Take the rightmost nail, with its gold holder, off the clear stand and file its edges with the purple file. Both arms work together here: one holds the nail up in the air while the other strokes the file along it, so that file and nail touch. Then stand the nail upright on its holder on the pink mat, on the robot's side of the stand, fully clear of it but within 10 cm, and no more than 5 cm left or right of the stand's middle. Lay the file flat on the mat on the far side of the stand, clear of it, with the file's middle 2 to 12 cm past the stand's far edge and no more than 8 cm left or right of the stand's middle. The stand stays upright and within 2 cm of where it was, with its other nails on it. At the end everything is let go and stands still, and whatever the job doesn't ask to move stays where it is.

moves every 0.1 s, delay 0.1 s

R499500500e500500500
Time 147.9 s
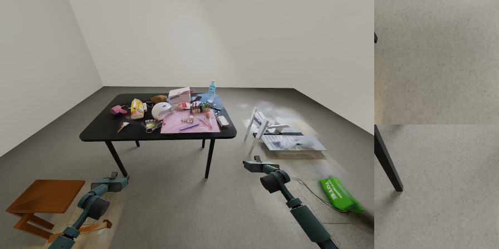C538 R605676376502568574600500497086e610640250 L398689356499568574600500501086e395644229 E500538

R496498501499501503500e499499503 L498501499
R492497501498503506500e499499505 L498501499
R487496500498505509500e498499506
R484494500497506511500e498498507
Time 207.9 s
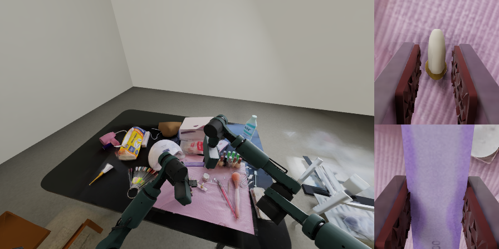C538 R524644347487599500500500400019e577601295 L505659317531595504510500401017e448623258 E500538

hold
hold
hold
R496503501 L500497500
R492506502 L500493500
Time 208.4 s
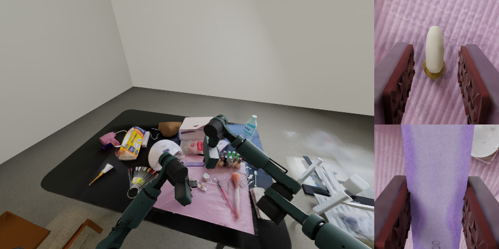C538 R524644347487599500500500400019e576601295 L505659317531595503510500401020e448623259 E500538

R488512503 L496485500
R487519504500499499490 L493479500
R489524503 L482475500
R492526502 L471472500
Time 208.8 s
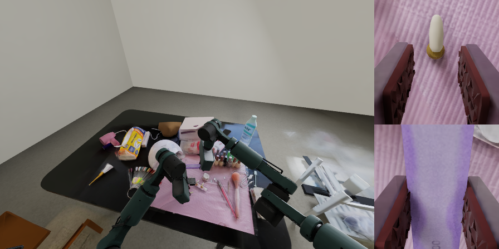C538 R519650348487599500501500400019e573600294 L503654317530595503511500401020e448622259 E500538

R496523502 L460472500
R499520500e493507492 L453473500
R500513500e493506493 L456476501
R499508499 L461478501
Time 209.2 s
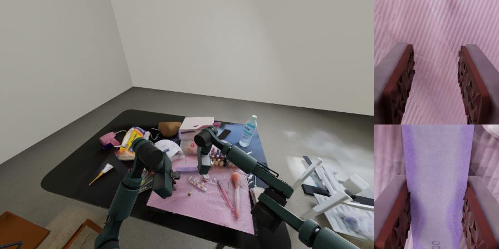C538 R517660349488599500501500400019e570602292 L484640317531595503511500401020e445622263 E500538

R500504500 L473485500
L484490500e492500508
L492495500e493501505
L498499501
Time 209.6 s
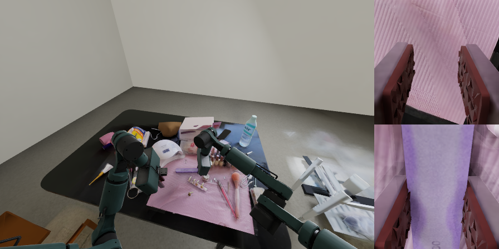C538 R517662349487599500501500400019e569603291 L474634317531595503510500401020e442621267 E500538

hold
hold
R500500500500500500514
R500500500500500500512
R500500500500500500506
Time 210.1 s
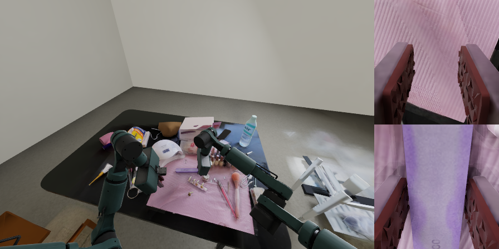C538 R517662349487599500501500400028e569603291 L474634317531595503510500401020e442621267 E500538

hold
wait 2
R500497500
R500493500
R501486498
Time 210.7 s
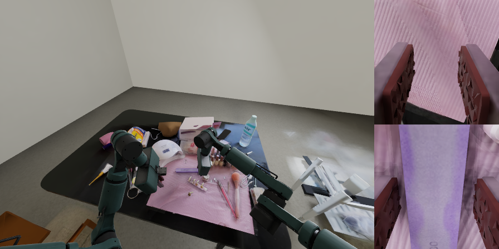C538 R517661349488599500501500400031e570603291 L474634317531595503510500401020e442621267 E500538

R503481496
R509476490
R514471485
R520470479
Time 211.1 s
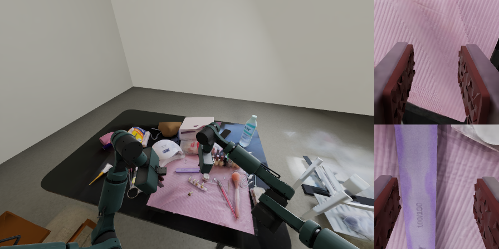C538 R519651346488599500502500400031e572604291 L474634317531595503510500401020e442621267 E500538

R525472472
R523476474e506516490
R519481479e501512490
R513486485
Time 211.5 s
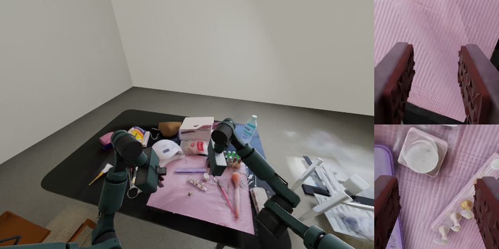C538 R530640335488599500501500400031e577609289 L474634317531595503510500401020e442621267 E500538

R507491491
R503496496
hold
hold
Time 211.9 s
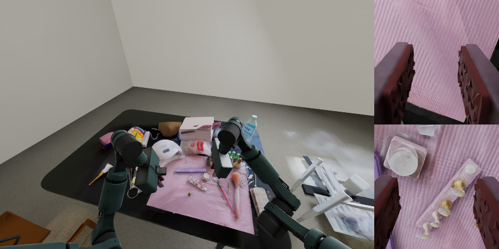C538 R532637332487599501502501400031e577611287 L474634317531595503510500401020e442621267 E500538

hold
hold
hold
hold
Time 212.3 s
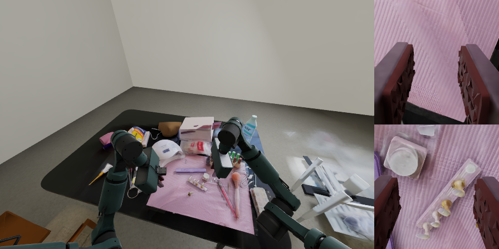C538 R532637332487599501502501400031e577611287 L474634317531595503510500401020e442621267 E500538

hold
hold
hold
hold
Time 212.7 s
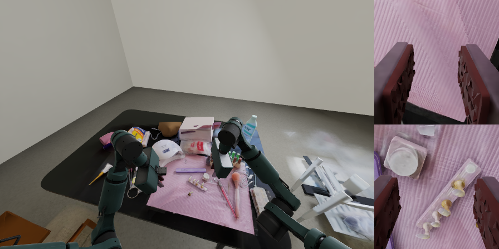C538 R532637332487599501502501400031e577611287 L474634317531595503510500401020e442621267 E500538

hold
hold
hold
hold
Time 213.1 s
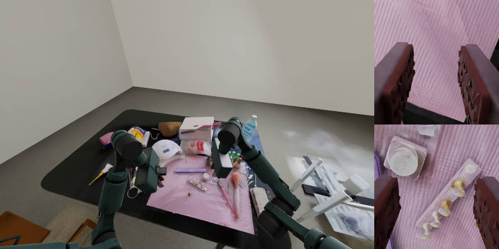C538 R532637332487599501502501400031e577611287 L474634317531595503510500401020e442621267 E500538

done
